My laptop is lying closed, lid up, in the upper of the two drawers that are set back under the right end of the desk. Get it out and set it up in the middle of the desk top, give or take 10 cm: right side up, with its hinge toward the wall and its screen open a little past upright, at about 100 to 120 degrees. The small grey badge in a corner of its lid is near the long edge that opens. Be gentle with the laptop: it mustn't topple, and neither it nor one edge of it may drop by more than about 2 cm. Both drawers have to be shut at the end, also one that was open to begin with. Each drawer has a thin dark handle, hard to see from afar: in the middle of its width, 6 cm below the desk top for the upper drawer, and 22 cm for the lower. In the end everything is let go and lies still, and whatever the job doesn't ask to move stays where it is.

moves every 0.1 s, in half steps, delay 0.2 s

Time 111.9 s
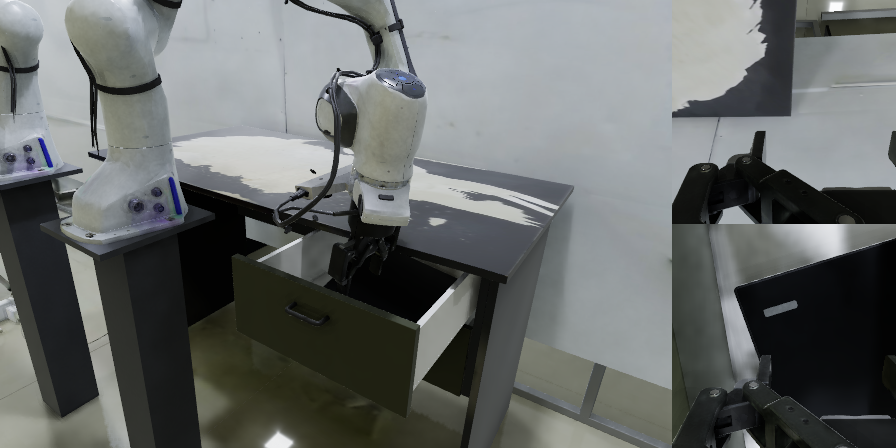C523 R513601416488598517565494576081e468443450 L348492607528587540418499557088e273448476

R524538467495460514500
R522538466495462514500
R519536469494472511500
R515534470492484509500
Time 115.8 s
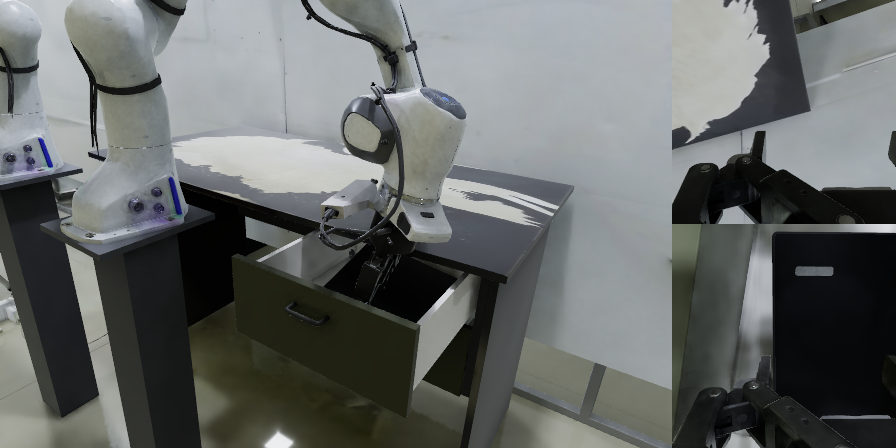C523 R517606411477597511542500591081e475451450 L361491608523589540438482576088e277440484

L719556501508592552500e625408655
L740574480506602551500e644422659
L757594451503608548500e658440659
L688574465502578535500e623462620
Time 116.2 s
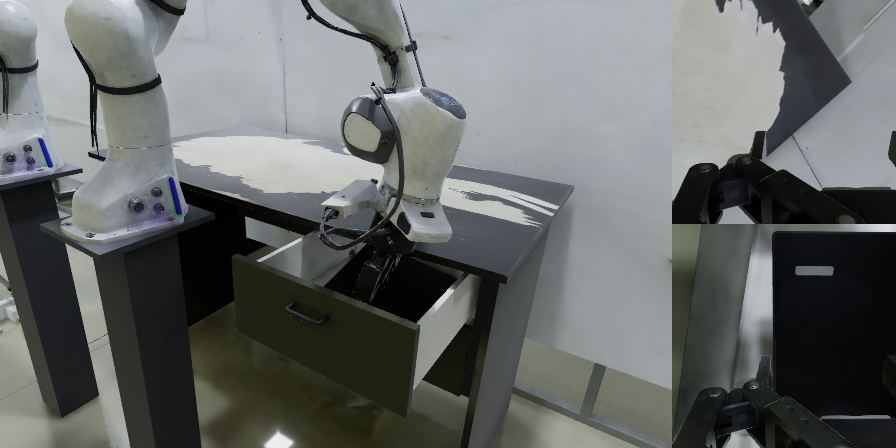C523 R517606411477597510542500591081e475451450 L388496607518591537481467592088e290427501

L693588439500582531500e633480616
L705604407499594530500e643496611
L729626354496610530500e663512614
L675602386496582521500e631514589
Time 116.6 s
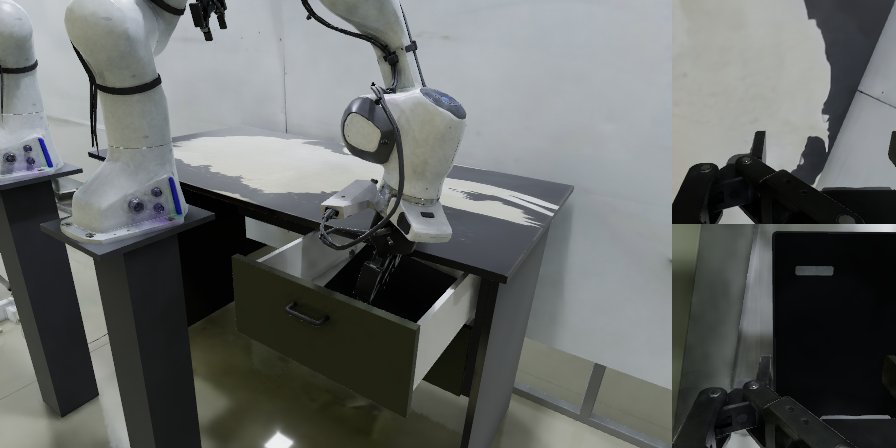C523 R517606411477597510542500591081e475451450 L422511595516594529537467587088e311421520

L676618359492584520500e644530587
L673632331490594519500e655548581
L633600369493574513500e620542561
L636614328487578510500e634558560
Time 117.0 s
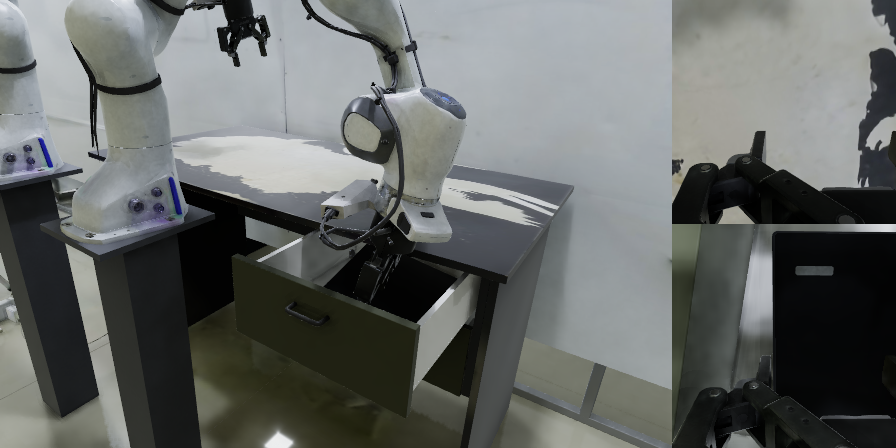C523 R517606411477597510542500591081e475451450 L446526573517597519572475564088e327423530

L632624296483586509500e642574555
L600596343487568504500e611562541
L596608309483570503500e621578537
L589612288479576502500e626594531
